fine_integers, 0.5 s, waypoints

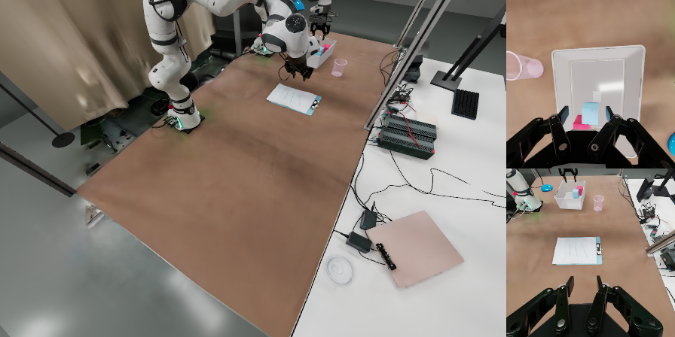R 559 -201 309, -2 53 -85, 100 2 -1, 52. L 397 611 159, 6 -3 -100, -99 10 -6, 80. Camera 857 -1151 898, -30 48 -82, 86 51 -1
55899,-20060,30886,-18815,-19253,-5269,5233,39660,61088,15883,-20908,23089,-998,8017

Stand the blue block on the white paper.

55913,-20045,30908,-18815,-19253,-5269,5252,41034,67992,12415,-20761,23614,56,8024
